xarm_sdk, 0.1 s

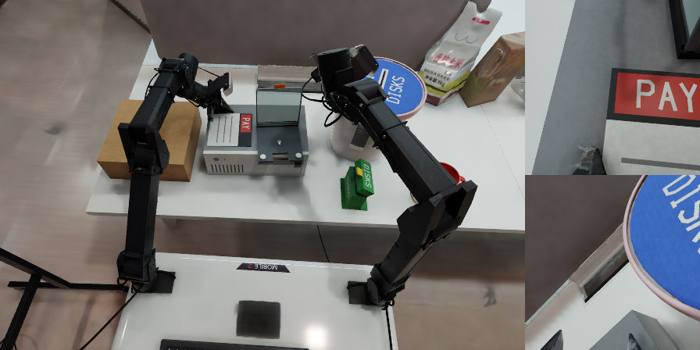R 461 -155 333, 88 -10 -47, -41 -66 -63, 33. L 522 135 131, 11 -74 -67, -99 -12 -3, 0. Camera -186 -9 864, 54 3 -84, 6 -100 1
right.set_servo_cartesian([461.3, -155.0, 332.8, -126.9, -38.5, -71.6])
right.set_gripper_position(324)
left.set_servo_cartesian([521.5, 134.7, 130.8, -177.8, -48.2, -84.6])
left.set_gripper_position(0)

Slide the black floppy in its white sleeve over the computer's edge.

right.set_servo_cartesian([465.3, -100.9, 324.0, -123.6, -19.5, -77.4])
right.set_gripper_position(332)
left.set_servo_cartesian([501.1, 136.4, 121.2, -179.9, -46.1, -87.7])
